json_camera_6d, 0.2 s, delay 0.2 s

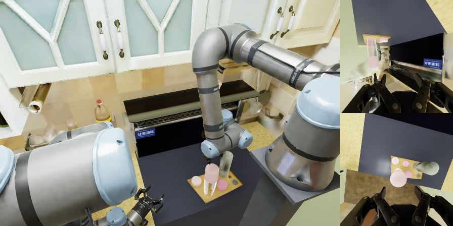R 246 258 1114, 0 80 60, 84 -33 43, 87. L -70 419 1101, 55 -47 69, -84 -35 42, 87. Camera 1203, 0 -80 -61
{"right": {"position": [0.246, 0.258, 1.114], "rotation": [-0.540, -0.509, 0.670, 0.842, -0.325, 0.431], "gripper": 0.087}, "left": {"position": [-0.070, 0.419, 1.101], "rotation": [-0.040, 0.812, 0.582, -0.837, -0.346, 0.425], "gripper": 0.087}}

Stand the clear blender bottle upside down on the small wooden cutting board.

{"done": true}
